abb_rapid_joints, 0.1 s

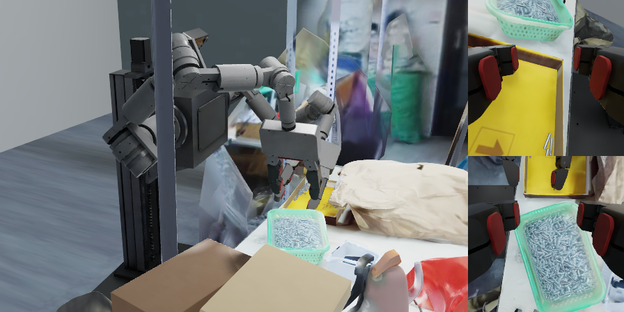R joints 44 89 -34 -66 -18 -67 134, 492 -64 151, 0 45 -89, 100 -1 0, 106. L joints -124 -71 120 -104 -82 85 26, 462 49 51, -10 -83 -55, -97 -5 25, 106. Torso joints 390. Base. Head 0 30. Camera 889 -1707 884, -33 88 -34, 94 35 0
T_ROB_R: MoveAbsJ [44.2,89.0,-34.1,-65.7,-18.2,-66.6,134.3], vmax, fine, tool0;
T_ROB_R: g_MoveTo 106.0;
T_ROB_L: MoveAbsJ [-123.6,-71.1,119.7,-104.0,-81.8,85.2,26.4], vmax, fine, tool0;
T_ROB_L: g_MoveTo 106.0;
Set_torso [389.8];
Set_base [0.0,0.0,0.0];
Set_head [0.0,30.0];

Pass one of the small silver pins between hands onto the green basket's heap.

T_ROB_L: MoveAbsJ [-122.5,-71.2,119.8,-105.1,-81.1,84.4,25.9], vmax, fine, tool0;
T_ROB_L: g_MoveTo 105.3;
